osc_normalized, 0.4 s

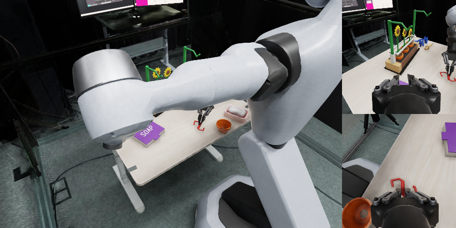R 321 53 32, -25 44 -86, 90 43 -4, 9. L 389 331 212, 59 -62 -52, -72 -69 -1, 22. Camera -252 611 825, 62 -41 -67, -56 -83 -1

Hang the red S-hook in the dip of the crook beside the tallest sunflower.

[0.182, 0.086, 0.087, -0.003, -0.405, 0.125, 1.00, -0.002, 0.001, 0.000, 0.000, 0.000, 0.000, 0.49]
